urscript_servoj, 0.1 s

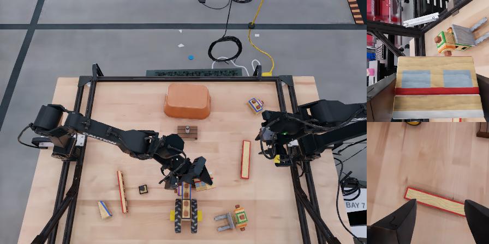R joints 6 52 55 -65 0 -1, -23 -251 205, -4 47 -88, 99 12 2, 45. L joints -10 106 74 2 19 88, -148 -55 208, -46 -76 -46, 5 50 -87, 63. Camera -298 -4 1021, 41 1 -91, 0 -100 -1
servoj([0.1040, 0.9097, 0.9518, -1.1283, 0.0024, -0.0157]) # right
rq_move(110) # right
servoj([-0.1765, 1.8419, 1.2961, 0.0353, 0.3256, 1.5331]) # left
rq_move(53) # left

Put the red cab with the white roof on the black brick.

servoj([0.0823, 0.9023, 0.9474, -1.1354, -0.0151, -0.0212]) # right
rq_move(109) # right
servoj([-0.2796, 1.8164, 1.3721, -0.1538, 0.1179, 1.8495]) # left
rq_move(184) # left
